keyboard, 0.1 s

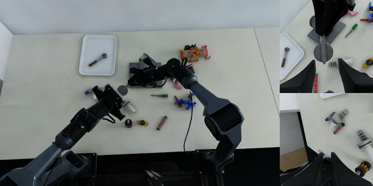R -28 785 331, -79 62 -3, 62 78 -8, 12. L -83 770 263, 40 67 62, 68 24 -69, 44. Camera 993, 1 94 34, 100 -1 0

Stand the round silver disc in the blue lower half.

R> d5 f7 w6 i4 q2 l3 x12 L> a3 f1 s9 i2 q1 l5 x2
